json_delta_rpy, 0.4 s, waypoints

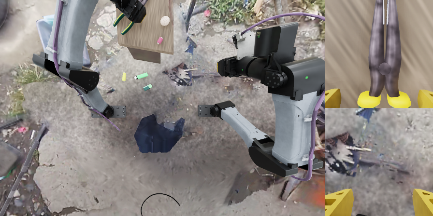R 200 -261 244, 41 10 -91, 24 -97 1, 52. L 412 102 243, 30 -23 -93, -70 -71 -5, 65. Camera 47 -6 725, -4 0 -100, -1 -100 0

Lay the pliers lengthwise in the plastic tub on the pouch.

{"right": {"grip": 0.57}, "left": {"position": {"x": -1.0, "y": -0.4, "z": -16.7}, "rotation": {"roll": 1.4, "pitch": 1.6, "yaw": 0.7}, "grip": 0.00}}
